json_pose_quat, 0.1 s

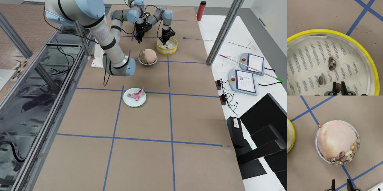R 322 8 211, 0 0 -100, -51 -86 0, 27. L 557 193 64, 0 0 -100, -82 -57 0, 13. Camera 422 -1139 995, -3 58 -82, 100 6 0
{"right": {"position": [0.322, 0.008, 0.211], "rotation": [0.001, 0.964, -0.264, -0.001], "gripper": 0.027}, "left": {"position": [0.557, 0.193, 0.064], "rotation": [0.001, 0.885, -0.465, -0.001], "gripper": 0.013}}

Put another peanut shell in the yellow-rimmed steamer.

{"right": {"gripper": 0.028}, "left": {"position": [0.556, 0.184, 0.058], "gripper": 0.000}}
